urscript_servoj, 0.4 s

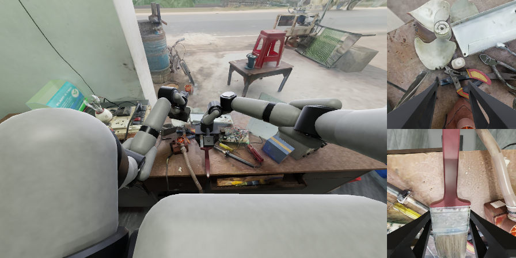R joints -51 14 -60 -67 -35 -49 -82, 462 2 84, -20 -2 -98, 0 100 -2, 58. L joints -21 11 -14 -96 27 79 8, 614 125 119, 46 -12 -88, -30 -95 -3, 49. Torso joints 678. Base. Camera 64 58 606, 69 1 -72, 1 -100 0
servoj([-0.8846, 0.2433, -1.0403, -1.1771, -0.6025, -0.8612, -1.4260]) # right
rq_move(91) # right
servoj([-0.3689, 0.1950, -0.2451, -1.6794, 0.4654, 1.3842, 0.1326]) # left
rq_move(116) # left
set_torso([0.678])
set_base([0.000, 0.000, 0.0000])

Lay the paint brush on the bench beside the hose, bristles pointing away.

servoj([-0.8074, 0.1178, -0.9922, -1.0209, -0.8432, -1.0407, -1.3318]) # right
rq_move(112) # right
servoj([-0.3268, 0.0144, -0.1884, -1.5239, 0.3103, 1.3132, 0.1885]) # left
rq_move(114) # left
set_base([0.000, 0.000, -0.0007])
